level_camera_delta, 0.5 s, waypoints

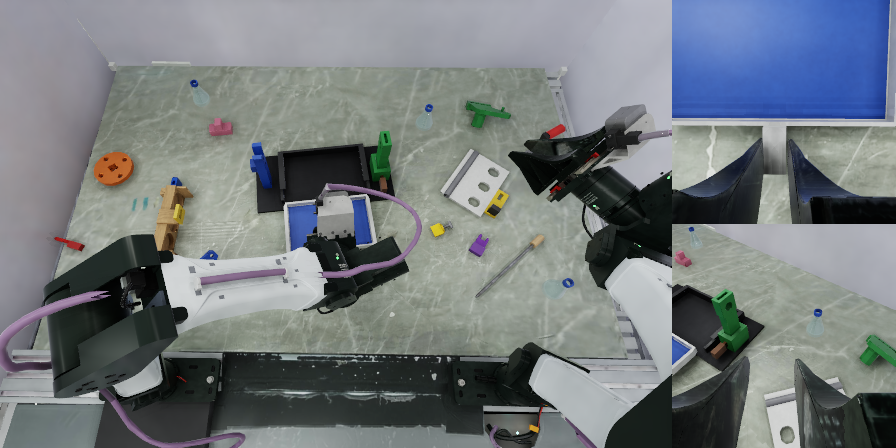R 299 487 334, -62 0 78, 78 0 62, 33. L -6 678 224, -9 72 68, 99 0 12, 16. Camera 720, 0 92 39, 100 0 0

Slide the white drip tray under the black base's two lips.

R500500500500500500501 L500505506500501501484
